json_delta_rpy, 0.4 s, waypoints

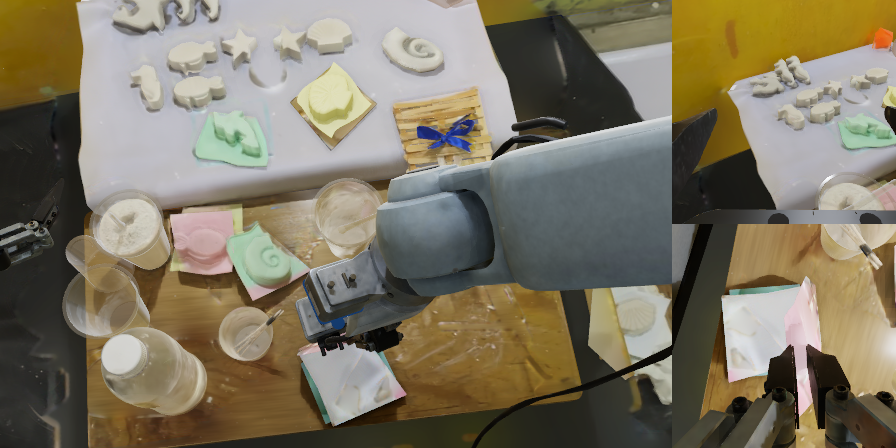R 280 -2 125, -10 24 -97, 92 39 0, 9. L 424 342 274, 93 -23 -27, -25 -97 -2, 101. Camera 131 -4 910, 34 2 -94, 1 -100 -1

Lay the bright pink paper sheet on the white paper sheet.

{"right": {"position": {"x": -60.8, "y": -18.5, "z": -68.6}, "rotation": {"roll": -0.1, "pitch": 0.7, "yaw": 0.5}, "grip": 0.00}}
